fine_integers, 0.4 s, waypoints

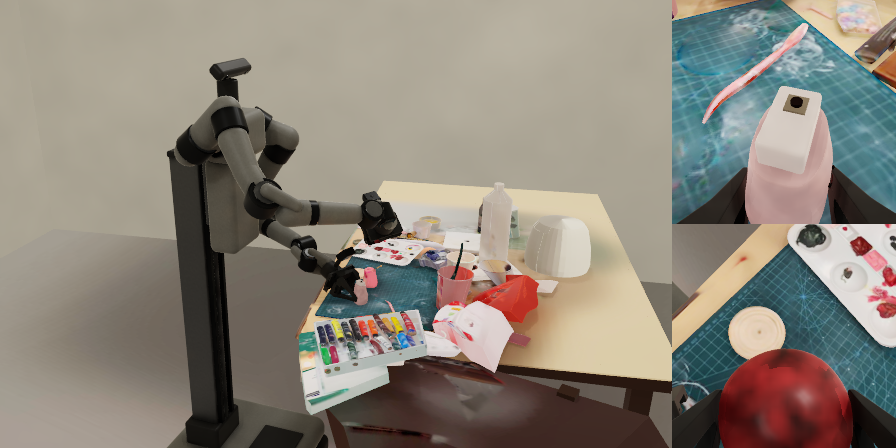R 410 71 162, -41 61 -68, 73 67 15, 59. L 395 -43 23, 85 -38 -37, -41 -91 0, 37. Camera 892 -1666 861, -31 89 -34, 94 33 0
40997,7095,16171,-8984,-22177,-5771,5910,39510,-4327,2297,23640,-5054,16092,3741

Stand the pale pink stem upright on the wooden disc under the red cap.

40784,7148,15641,-9166,-22156,-5588,5361,38589,-3392,4682,23365,-5532,15914,3034
